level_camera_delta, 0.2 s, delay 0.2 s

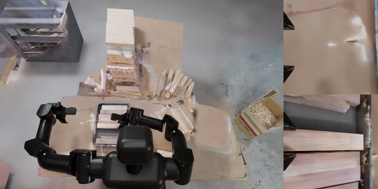R -172 1388 474, -48 88 -1, -1 1 100, 41. L -577 1296 495, 5 100 -1, -3 -1 -100, 64. Camera 1428, 1 88 48, 100 -1 0

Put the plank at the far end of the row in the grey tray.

R501500503501500500515 L500500500500500500501
